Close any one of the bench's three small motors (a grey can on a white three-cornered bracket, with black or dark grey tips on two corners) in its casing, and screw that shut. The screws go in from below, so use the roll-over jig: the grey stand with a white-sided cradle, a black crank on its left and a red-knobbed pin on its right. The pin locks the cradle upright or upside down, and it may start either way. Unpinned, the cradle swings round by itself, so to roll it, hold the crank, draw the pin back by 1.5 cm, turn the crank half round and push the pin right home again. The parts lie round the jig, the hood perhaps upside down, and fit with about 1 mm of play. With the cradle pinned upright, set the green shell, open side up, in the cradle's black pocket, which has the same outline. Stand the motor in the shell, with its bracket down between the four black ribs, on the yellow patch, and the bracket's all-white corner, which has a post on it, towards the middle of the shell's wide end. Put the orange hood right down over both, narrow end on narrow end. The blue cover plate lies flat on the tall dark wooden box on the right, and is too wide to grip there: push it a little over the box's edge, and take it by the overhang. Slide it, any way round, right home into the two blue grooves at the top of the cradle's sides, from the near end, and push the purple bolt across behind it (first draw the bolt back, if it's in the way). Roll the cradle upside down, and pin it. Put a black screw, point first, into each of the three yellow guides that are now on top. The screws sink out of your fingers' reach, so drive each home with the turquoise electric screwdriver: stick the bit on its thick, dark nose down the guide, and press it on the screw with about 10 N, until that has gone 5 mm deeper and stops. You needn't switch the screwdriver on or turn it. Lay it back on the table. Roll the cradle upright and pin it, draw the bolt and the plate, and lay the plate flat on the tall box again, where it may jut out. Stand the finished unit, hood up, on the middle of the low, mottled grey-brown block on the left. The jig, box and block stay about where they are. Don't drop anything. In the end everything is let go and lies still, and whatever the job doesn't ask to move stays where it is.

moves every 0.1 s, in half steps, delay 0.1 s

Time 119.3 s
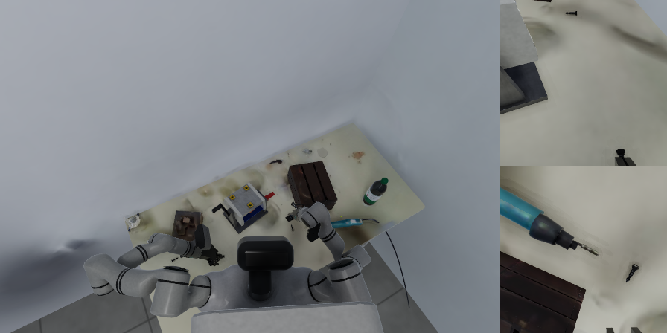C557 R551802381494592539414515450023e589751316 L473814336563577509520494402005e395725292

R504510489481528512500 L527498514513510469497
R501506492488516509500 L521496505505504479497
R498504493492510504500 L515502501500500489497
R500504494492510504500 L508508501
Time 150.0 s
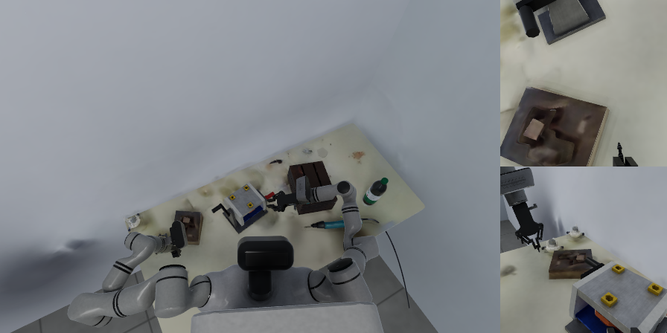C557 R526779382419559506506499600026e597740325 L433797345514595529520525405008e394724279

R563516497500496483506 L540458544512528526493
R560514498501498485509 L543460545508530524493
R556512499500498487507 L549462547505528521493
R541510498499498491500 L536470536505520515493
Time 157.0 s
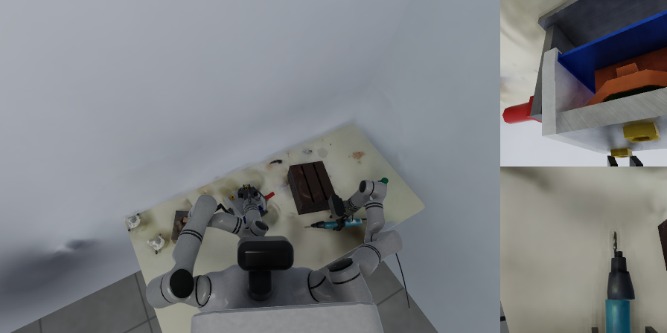C557 R600813375483599498488500599056e608730325 L499782406489552585401501486020e462716344

R497528497 L500488500
R494518498 L500478500
R496512501 L499474502
R496510499 L497478501
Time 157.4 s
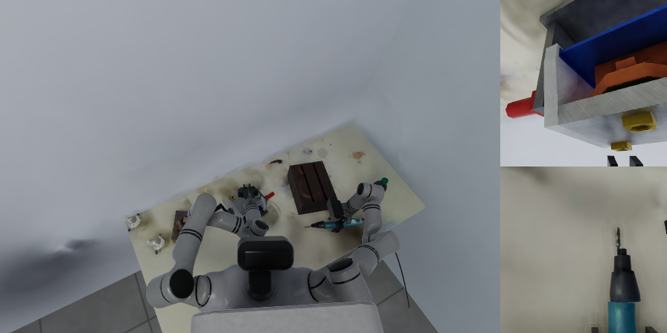C557 R600817375483599498488500599056e607731325 L499779406489552585401500487020e461714344

R496508499 L499482502
R496508499 L499484502
R496508499 L500484500
R496508499 L497484501
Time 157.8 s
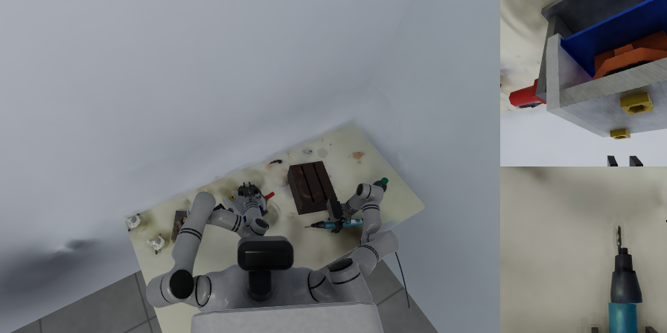C557 R600818375483599498488500599056e607732325 L499776406489552585401500487020e461712345

R496508499 L497488501
R498504499500500500460 L497492501
R496502499500500500460
R496502499500500500460
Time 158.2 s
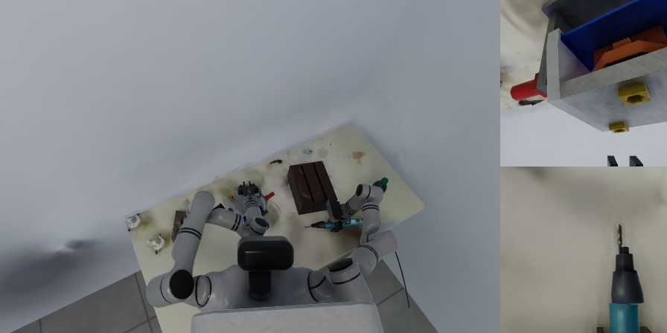C557 R600819375484599498488500599030e607732325 L499775406489552585401500487020e461711345

R496502499499500502471
R496502499499500502471
R496502499500500500471
hold
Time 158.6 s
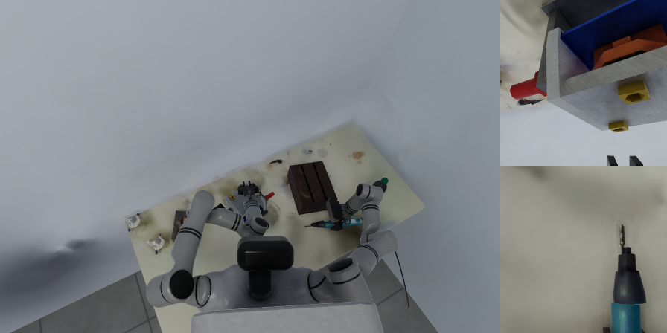C557 R600819375483599498488500599030e606732325 L499774406489552585401501486020e461711345

hold
hold
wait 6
R496472499502498501490 L497500497498496495500
R494442500 L494500492495490490500
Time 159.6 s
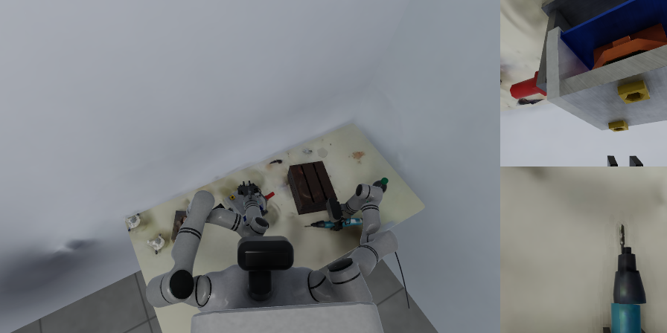C557 R598816374483599498487500599030e608731324 L498774406488553584401503484020e460711345

R498422506506496502490 L491500490496486488500
R502444507506496500490 L494502494496490492500
R488450509513488498490 L493504491493488489500
R470444513522476499490 L490502486493482485500
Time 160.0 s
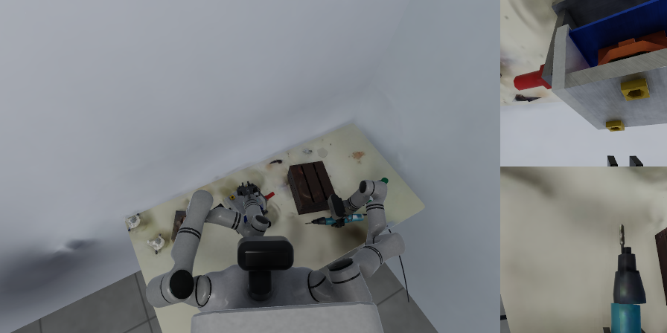C557 R597806375483599502483496598030e611730322 L497774404486557581403509477020e460711345

R479460512517484500490 L491500490495488490500
R483468507517484500490 L491502490495488490500
R475458510524476498490 L488500487493482483500
R464448517528472499490 L486500485492478480500
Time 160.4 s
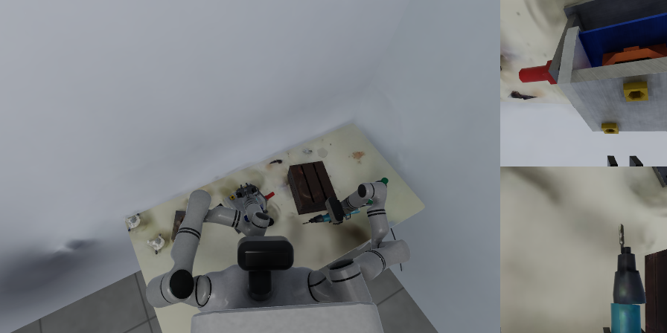C557 R590796377482597515465479591030e614731316 L495774401483562576409519463020e459712345

R464450517528472499490e504512476 L485500484492478482500
R462450516530472500490e502514477 L485500484492480482500
R459452515528472499490 L485500484492480482500
R458452517527472501490 L483500483492478482500
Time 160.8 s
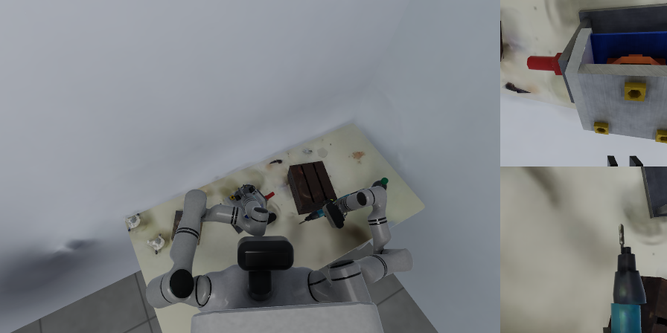C557 R582787380477593529447463576030e615733311 L492773398480569569419528449020e457712345

R455450520529472502490 L483500481492478482500
R453452519530474500490 L483500481492478482506
R448452520530472500490 L481500481492478480506
R446452521527472501490 L482498479494480481507
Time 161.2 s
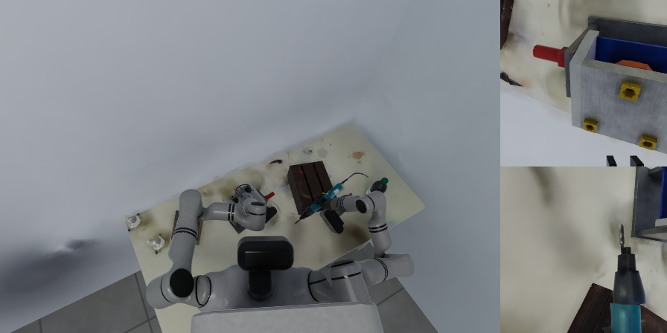C557 R573779383471587540434451557030e615734309 L490773394480575563431535437025e454712345

R444452520527472501490 L480500478492480482500
R441450522530472500490 L480500478492478482505e478492503
R439450523531472503490 L480498480492478482500e476490502
R439452523529472502490 L481496481492480482505
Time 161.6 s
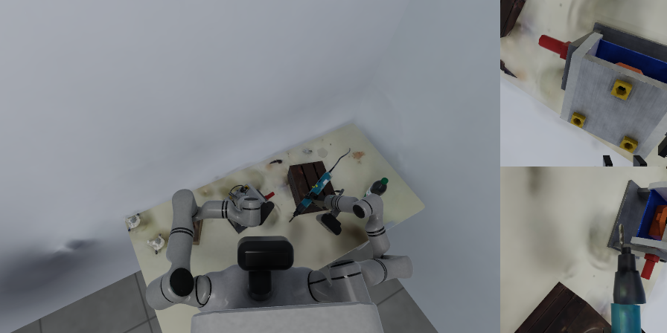C557 R562771387462578549424443532030e614735308 L487773390482581556446539425031e449712345

R439452523529472502490 L480498478492478482500
R437452522529472502490 L478500477492478482500
R436454520529472502490 L480500478492480482500
R436454520529470502490 L480500478492478482500e466490499
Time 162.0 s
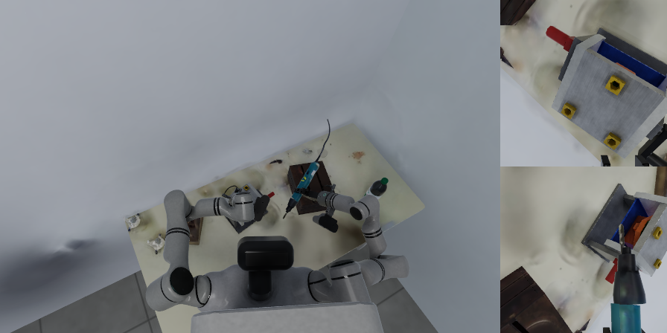C557 R550763391451568555420440505030e612737309 L483772385486586548464541416034e444712345

R436454520529472502490 L480500478492478482500e465486498
R438456520529472502490 L480496480493480483500
R438458520529472502490 L482498479494480481500
R438458520528472504490 L480500478492478482500
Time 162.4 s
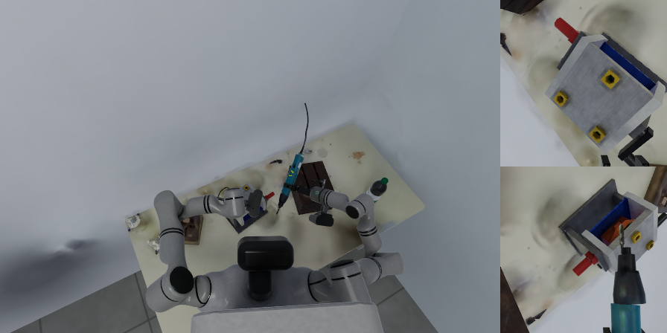C557 R537755395439556555423443472030e609739313 L479771380492591541485540409034e436711344

R436458520528472504490 L478500477492478482500e459494490
R436458520527472503490 L480498478492478480500e455490488
R436458518527472503490 L481498481492480482500
R438460518528472504490 L483498481492480482500
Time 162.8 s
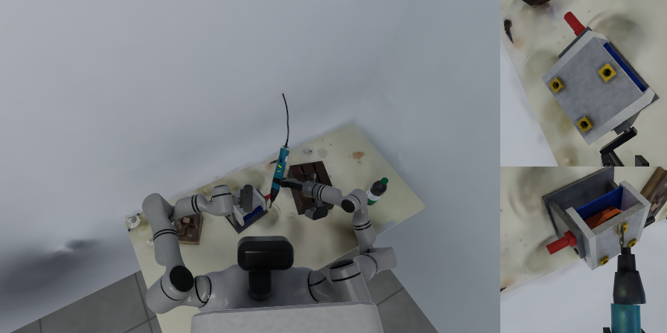C557 R525749398427546551431452446030e605740318 L476770376498594535505535406034e429712341

R439464516528472504490 L484500479492478480500
R444470514526472505490 L481500481492478480500
R447472513526470505490 L481500481492478482500e457498478
R449476512526472505490 L485500482492478482500e459496479
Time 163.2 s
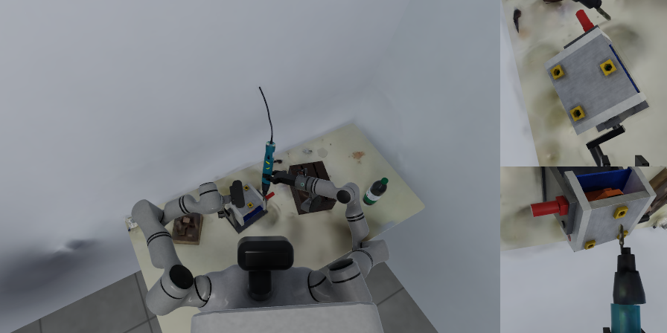C557 R516746401418538544443463426030e600740323 L473770372506595530522528407034e422714338

R449476512526472505490 L485498484492480482500
R454480511526472505490 L487500483492478480500
R456480510524472504490 L486500485492478480500
R455482507524472504490 L486500485492480482500
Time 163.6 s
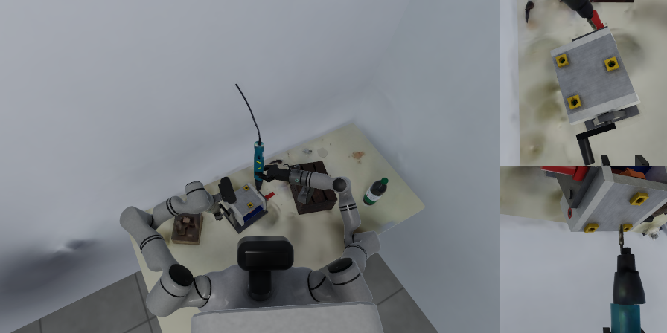C557 R507745403411531532460479411030e594738330 L471769369515595526539519410034e415715333

R454480509527472503490 L488500485492478482500
R457482508522474504490 L490500486492480482500
R462480506520476505490 L489500488493484485500
R469480504515480505490 L491500490496486488500
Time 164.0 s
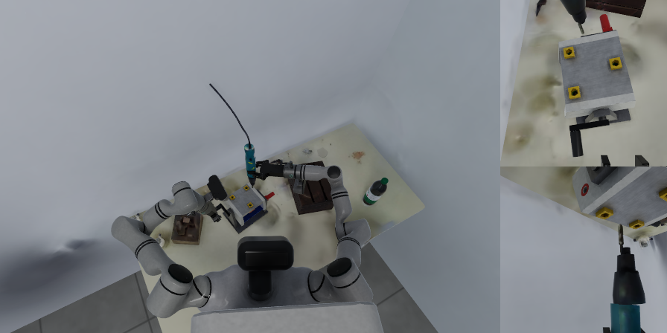C557 R500745405406527520478496402030e587734337 L469769366523594524552509415034e410718327

R482480502507490505490 L496502494498492493500
R489486500505496504490 L498502495498494495500
R491494501505496504490 L499500496496492492500
R491498501505494504490 L498500495496492492500
